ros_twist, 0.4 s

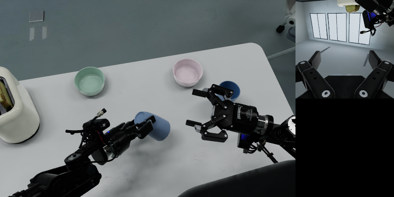R 370 -111 289, 45 89 0, -89 45 1, 87. L 426 -6 130, 53 -75 -39, -40 -63 67, 65. Camera 87 60 914, 46 -10 -88, -21 -98 0

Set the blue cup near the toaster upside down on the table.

right_twist: {linear: {x: 0.000, y: 0.000, z: 0.001}, angular: {x: 0.00, y: 0.00, z: 0.00}}
right_gripper: {position: 0.087}
left_twist: {linear: {x: 0.003, y: -0.125, z: -0.017}, angular: {x: 0.91, y: -0.57, z: -0.78}}
left_gripper: {position: 0.024}
